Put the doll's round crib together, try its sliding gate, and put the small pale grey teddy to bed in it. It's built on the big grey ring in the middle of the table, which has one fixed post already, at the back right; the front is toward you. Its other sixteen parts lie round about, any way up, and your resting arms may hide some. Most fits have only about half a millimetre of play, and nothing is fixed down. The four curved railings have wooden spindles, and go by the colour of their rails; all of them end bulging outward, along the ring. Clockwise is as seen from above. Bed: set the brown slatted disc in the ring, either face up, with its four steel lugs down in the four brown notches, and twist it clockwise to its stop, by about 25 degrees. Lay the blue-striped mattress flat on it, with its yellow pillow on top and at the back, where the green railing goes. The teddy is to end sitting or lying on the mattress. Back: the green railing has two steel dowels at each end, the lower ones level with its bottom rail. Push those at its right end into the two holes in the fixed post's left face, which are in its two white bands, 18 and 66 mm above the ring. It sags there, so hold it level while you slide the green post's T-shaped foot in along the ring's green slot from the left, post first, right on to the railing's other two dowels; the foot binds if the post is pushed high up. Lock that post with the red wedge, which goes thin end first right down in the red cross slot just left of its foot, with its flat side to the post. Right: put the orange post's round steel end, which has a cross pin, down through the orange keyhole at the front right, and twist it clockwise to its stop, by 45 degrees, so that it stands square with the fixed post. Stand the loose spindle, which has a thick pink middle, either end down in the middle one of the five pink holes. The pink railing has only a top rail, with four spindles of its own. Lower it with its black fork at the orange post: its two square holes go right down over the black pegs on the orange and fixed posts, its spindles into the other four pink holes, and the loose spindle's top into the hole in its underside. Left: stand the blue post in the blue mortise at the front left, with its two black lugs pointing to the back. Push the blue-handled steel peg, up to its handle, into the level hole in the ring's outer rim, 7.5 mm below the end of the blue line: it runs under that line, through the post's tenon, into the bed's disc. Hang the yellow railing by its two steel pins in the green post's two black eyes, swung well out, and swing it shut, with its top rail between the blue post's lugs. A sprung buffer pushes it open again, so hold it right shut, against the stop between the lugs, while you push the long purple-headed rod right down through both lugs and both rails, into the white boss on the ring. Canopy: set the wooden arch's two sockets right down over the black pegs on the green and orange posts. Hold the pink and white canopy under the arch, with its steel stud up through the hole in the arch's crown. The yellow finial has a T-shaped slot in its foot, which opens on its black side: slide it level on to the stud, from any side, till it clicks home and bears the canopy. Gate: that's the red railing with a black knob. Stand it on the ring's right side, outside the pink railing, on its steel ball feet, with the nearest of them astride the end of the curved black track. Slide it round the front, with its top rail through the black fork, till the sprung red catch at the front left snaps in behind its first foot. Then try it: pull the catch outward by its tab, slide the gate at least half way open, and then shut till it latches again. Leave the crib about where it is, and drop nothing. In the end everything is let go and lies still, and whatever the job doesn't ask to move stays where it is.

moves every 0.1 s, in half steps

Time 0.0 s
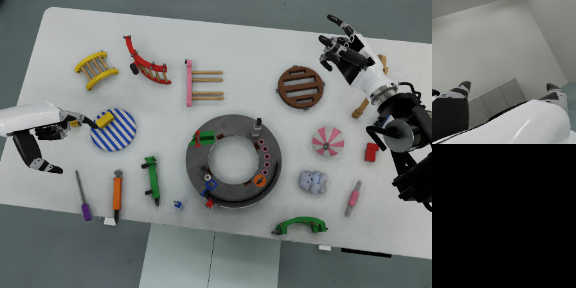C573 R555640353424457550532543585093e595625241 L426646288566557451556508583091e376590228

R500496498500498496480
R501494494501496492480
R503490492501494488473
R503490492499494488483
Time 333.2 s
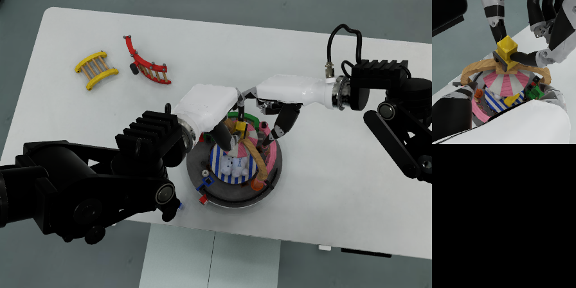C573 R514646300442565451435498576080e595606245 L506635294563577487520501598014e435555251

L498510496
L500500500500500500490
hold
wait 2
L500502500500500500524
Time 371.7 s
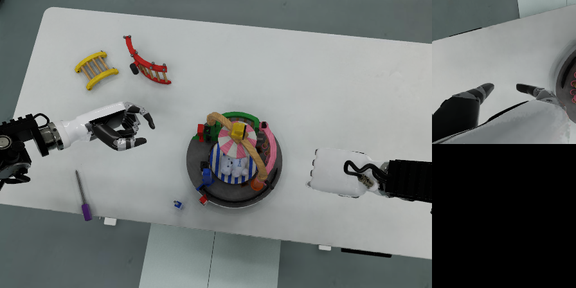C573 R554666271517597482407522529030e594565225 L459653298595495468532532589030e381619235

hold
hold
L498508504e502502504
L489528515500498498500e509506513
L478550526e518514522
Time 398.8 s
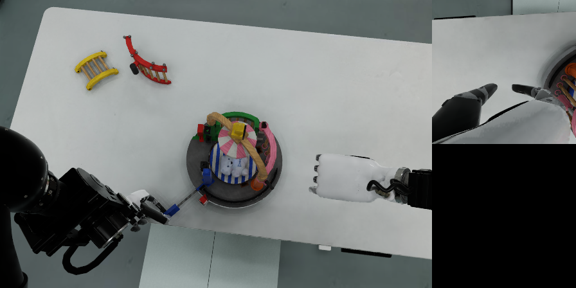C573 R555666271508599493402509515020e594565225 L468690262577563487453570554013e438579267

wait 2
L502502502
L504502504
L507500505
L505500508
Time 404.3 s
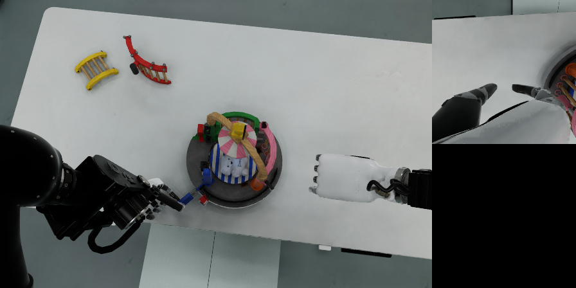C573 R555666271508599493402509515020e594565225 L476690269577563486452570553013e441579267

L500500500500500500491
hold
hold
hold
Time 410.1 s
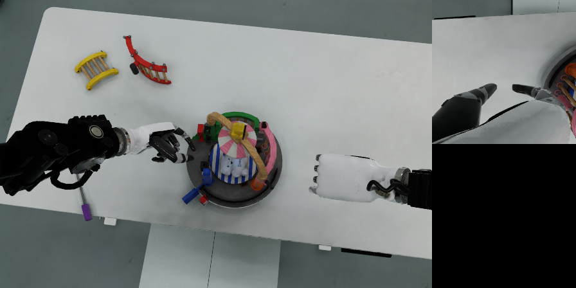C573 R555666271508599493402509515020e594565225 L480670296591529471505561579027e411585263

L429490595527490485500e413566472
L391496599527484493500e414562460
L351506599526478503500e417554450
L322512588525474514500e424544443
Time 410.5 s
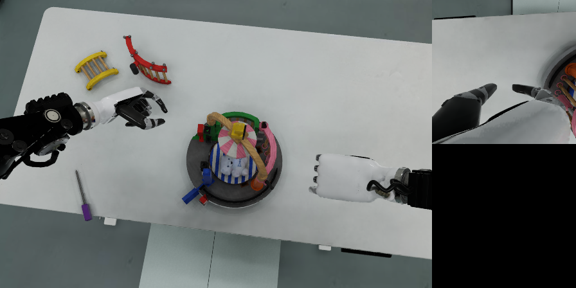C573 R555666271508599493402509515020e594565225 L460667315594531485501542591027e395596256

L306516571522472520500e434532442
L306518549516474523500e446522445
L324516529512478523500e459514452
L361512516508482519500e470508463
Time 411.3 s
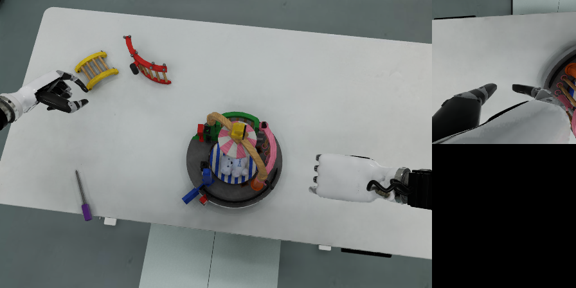C573 R555666271508599493402509515020e594565225 L420669326587548508477526594027e384601244

hold
hold
L497510506502500504500e502508504
L489528527506496516500e512524515
L479552552509490527500e523546526
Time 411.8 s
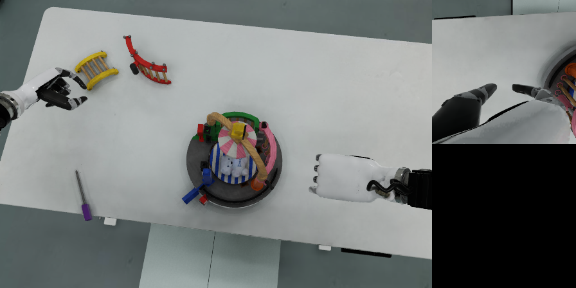C573 R555666271508599493402509515020e594565225 L418671330583555512472521594027e385604246

L474570567509482535500e533566533
L468584563509474535500e541580530
L465588550509470529500e545584524
L463586530504468524500e544582516
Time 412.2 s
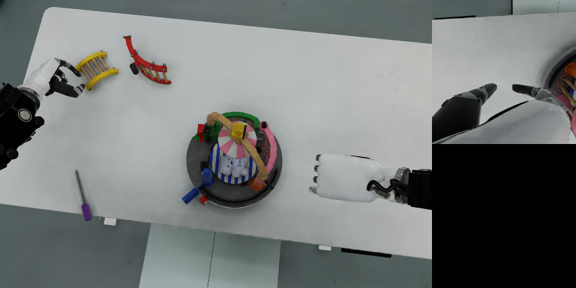C573 R555666271508599493402509515020e594565225 L410685343562571533451503587027e392617251

L469574513502470518500e539568508
L484556500499480510500e526544503
L497530494498494502500e512520501
L502508498
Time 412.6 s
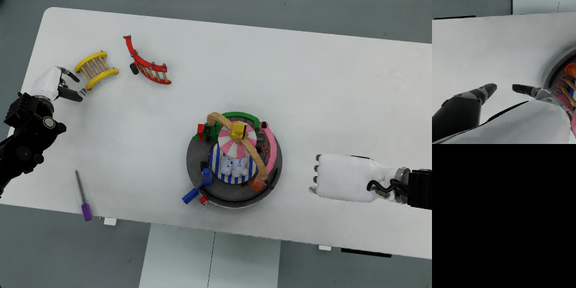C573 R555666271508599493402509515020e594565225 L407693344554575540442499581027e397625251

hold
hold
hold
L502504502
L505508506
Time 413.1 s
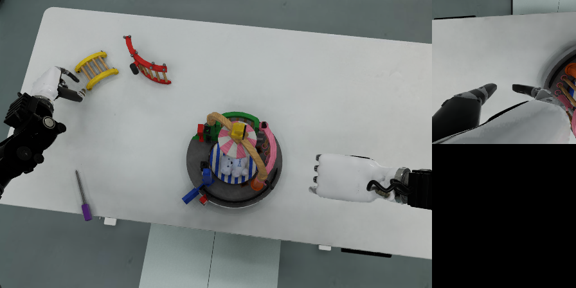C573 R555666271508599493402509515020e594565225 L407693344554575540442499581027e397625251

L509510505
L511508505
L511506505
L509506507
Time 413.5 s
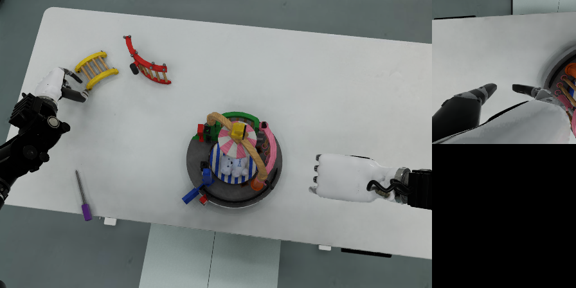C573 R555666271508599493402509515021e594565225 L408695345554575539441499581028e399627252

L509506507
L506502503
L506502503
L507504505
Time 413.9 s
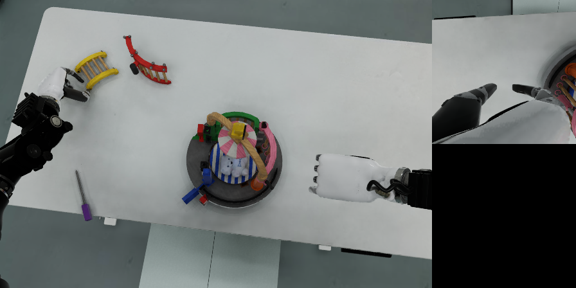C573 R555666271508599493402509515021e594565225 L409697346554574540441499581028e400628253

L509506505
L511506505
L509506505
L506504503
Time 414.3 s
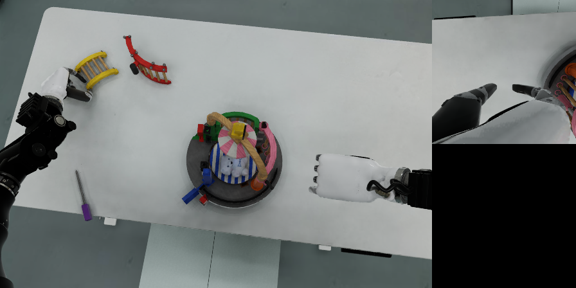C573 R555666271508599493402509515021e594565225 L410698346554574540441499581028e402629254

L506502503
L506502503
L506502503500500502470
L504500504500500502470
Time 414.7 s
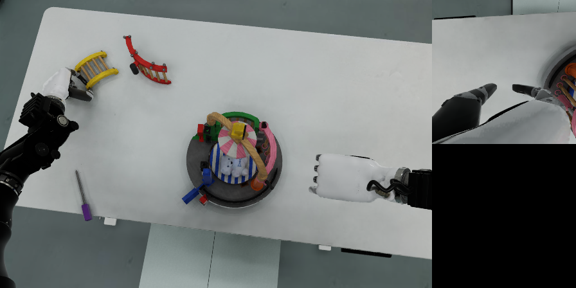C573 R555666271508599493402509515021e594565225 L411699347553575539441499581010e403629254

L502498504500500500492
L500498502500500500494
L502498502500500500494
L502498502500500500494
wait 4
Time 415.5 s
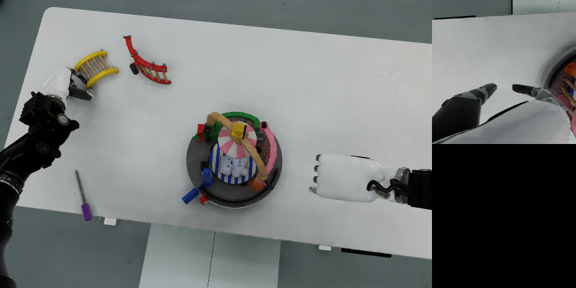C573 R555666271508599493402509515021e594565225 L411698347553575539441499581010e403629255

L500478500
L500454500
L496440502
L492438503
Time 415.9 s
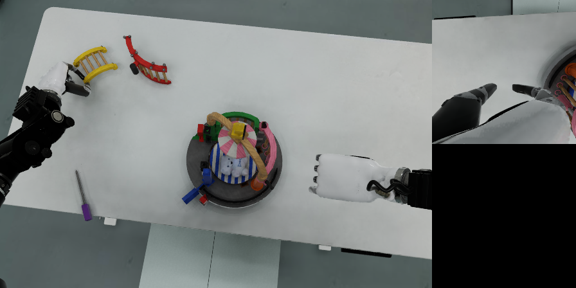C573 R555666271508599493402509515021e594565225 L412691347553575539441500581009e399625254

L494462503
L494482503
hold
hold
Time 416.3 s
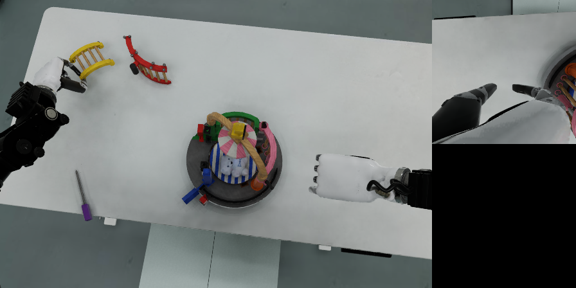C573 R555666271508599493402509515021e594565225 L411687347553575539441499581009e397622253

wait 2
L502496498498502498494e498494500
L509486493491506495494e492478503
L517468486483510490494e487456507
L522446478478514482494e482436506
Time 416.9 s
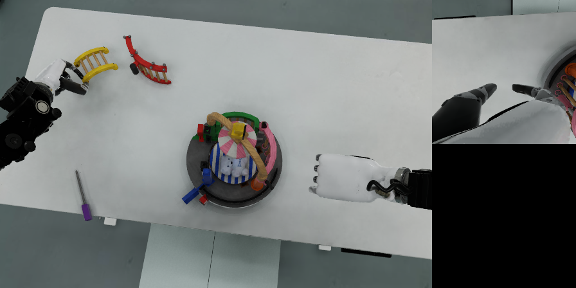C573 R555666271508599493402509515021e594565225 L414685343560575528446512583009e395617254

L525428467474516478494e478424502
L524416457474516476494e477420494
L524412453477514474494e479424488
L519416452482512476494e480434484
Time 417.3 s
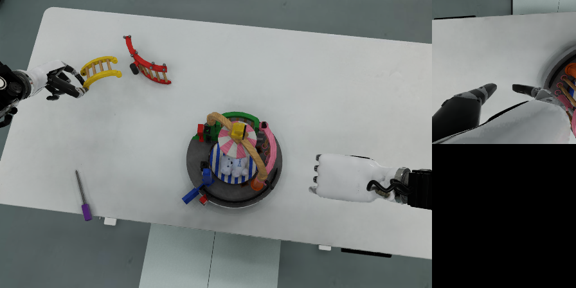C573 R555666271508599493402509515021e594565225 L419671333575566505460539583009e391603253

L516426460486510479494e484448483
L510450477493506487494e491468489
L501476494497502494494e495486494
L500492500
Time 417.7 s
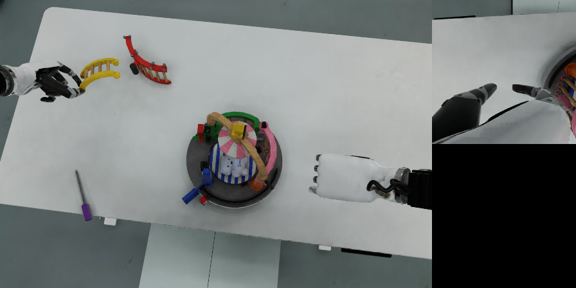C573 R555666271508599493402509515021e594565225 L421663328580559498467547582009e390597251

hold
hold
hold
L506500497e500498500
L521500492498502496494e504494504
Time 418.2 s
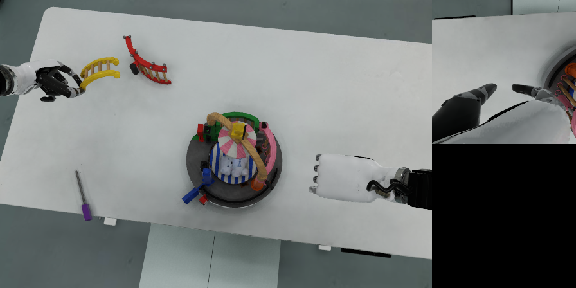C573 R555666271508599493402509515021e594565225 L421663328581559498467547582009e390596251

L542498482491506493494e509490507
L564492476487508489494e515484513
L581490464483510486494e520478516
L590484455481510486494e524472516
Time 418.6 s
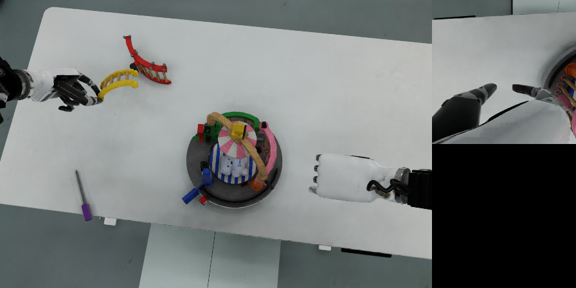C573 R555666271508599493402509515021e594565225 L433662322585551488475559577009e393593253

L591480449477510486495e526468518
L589478441475510486495e530464517
L582476436473508489495e532460515
L576470432471506491495e531456511
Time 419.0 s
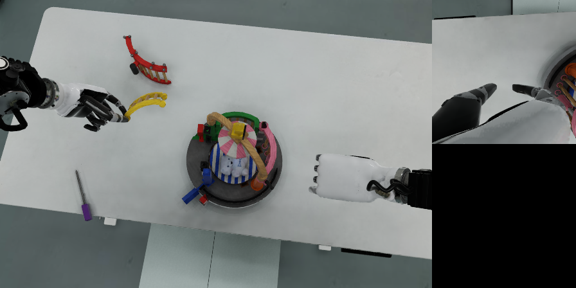C573 R555666271508599493402509515021e594565225 L449659309589539475484576563009e398586256

L564468433471506493495e533456509
L554468436473504493495e531456505
L543468444475500494495e530456501
L533470451478498496495e528458497
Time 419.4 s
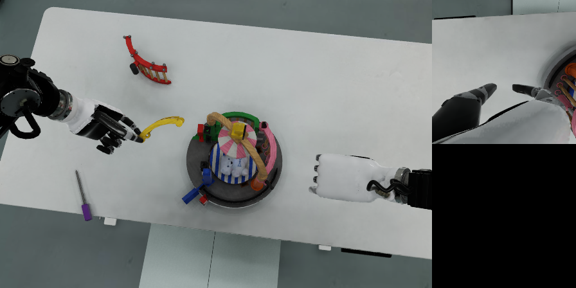C573 R555666271508599493402509515021e594565225 L458654297591528469488589545009e404578257

L526472459482496498495e524464496
L521476466486496499495e520470494
L514480477490498499495e514478495
L509488487494500499495e510486497
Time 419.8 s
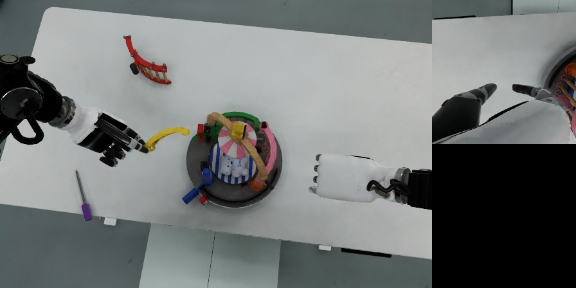C573 R555666271508599493402509515021e594565225 L461650292592524469488593535009e407572256

L503496494e504494500
hold
hold
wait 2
L504502498498498500494e502500502
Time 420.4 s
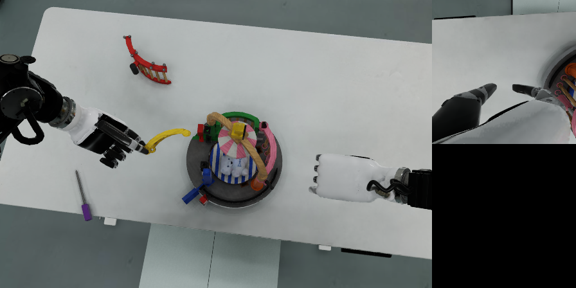C573 R555666271508599493402509515021e594565225 L461650291592523469488593535009e408572257

L517506490491494495494e511500505
L532512481485488489494e521500512
L544516476479484488494e532500517
L546522475475478488494e540502520
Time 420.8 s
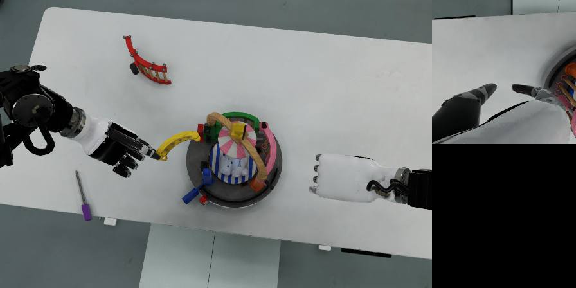C573 R555666271508599493402509515021e594565225 L468652288597513477492597522009e412572259

L544528482475474490494e544504522
L537532486477470492494e548506519
L528534497480466496494e548506519
L518534504482466498494e546508516
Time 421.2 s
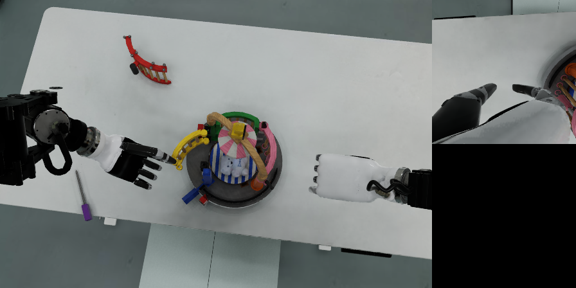C573 R555666271508599493402509515021e594565225 L474657288600505501495600505009e421572262

L509534509488470501494e540508514
L503530506492478503494e531508509
L500518504494488503494e521506506
L500510500e508504503
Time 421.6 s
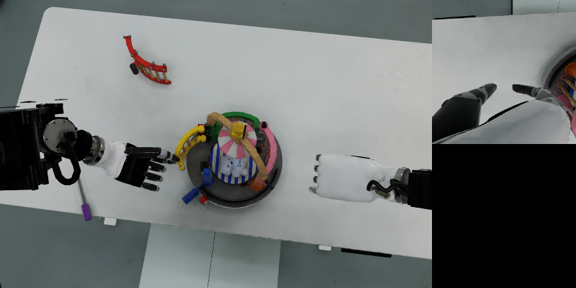C573 R555666271508599493402509515021e594565225 L474662290599507514493600499009e426573264

L500504498
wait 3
L502502502
L505504506
L507504507
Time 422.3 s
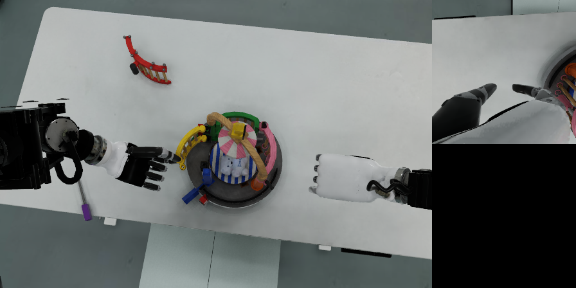C573 R555666271508599493402509515021e594565225 L475662290599507514493600499009e427574264

L507504505
L506504503
L507504505500500502494
L507504505
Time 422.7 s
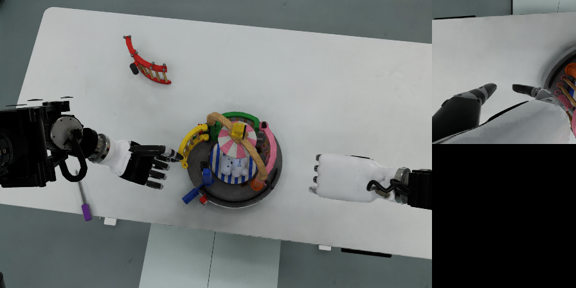C573 R555666271508599493402509515021e594565225 L476663291599507514493600499009e428575265

L507502505
L504502504
L502504502
L502506502
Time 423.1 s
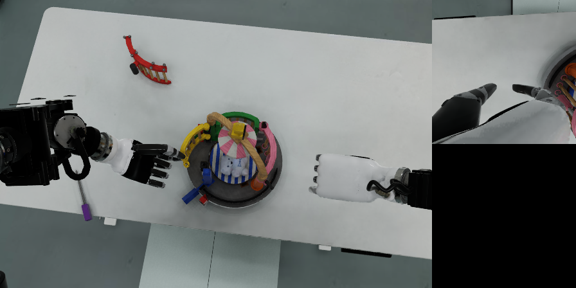C573 R555666271508599493402509515021e594565225 L477663292599508514492600499009e428575265

L502508502
L502508502
L500508500
L500508500
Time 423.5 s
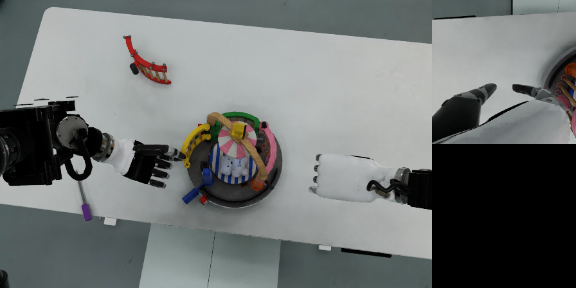C573 R555666271508599493402509515021e594565225 L477665292599508514492600499009e429576266

L500508500
L500508500
L500508500
L500510500
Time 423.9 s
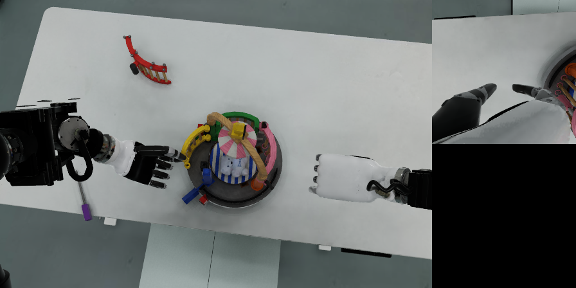C573 R555666271508599493402509515021e594565225 L477666292599508514492600499009e429578266

L500508502
L500504502
hold
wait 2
L500500500502500500523
